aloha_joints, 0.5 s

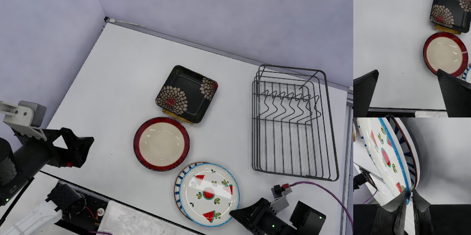R joints -9 62 22 -37 -44 17, 150 -202 53, 28 66 -70, -24 -66 -71, 7. L joints -19 37 63 -59 -16 -20, 189 282 279, 85 1 -52, 10 -98 15, 92. Camera 155 -5 774, 31 11 -94, 33 -94 0
[-0.333, 0.642, 1.100, -1.026, -0.280, -0.345, 1.00, -0.165, 1.075, 0.378, -0.646, -0.775, 0.289, 0.08]

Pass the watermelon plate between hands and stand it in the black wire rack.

[-0.329, 0.648, 1.099, -1.020, -0.268, -0.351, 0.96, -0.070, 1.029, 0.659, -0.868, -0.794, 0.433, 0.00]
